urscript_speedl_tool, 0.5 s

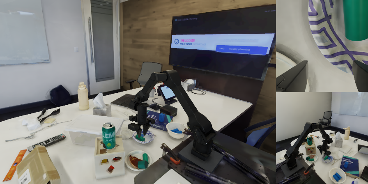R 46 557 785, 3 99 -17, 74 9 67, 41. Camera 636, 1 33 94, 100 -4 0

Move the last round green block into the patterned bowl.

speedl(in_tool([-0.081, -0.070, 0.013, -0.08, -0.09, 0.75]), a=5)
rq_move(132)
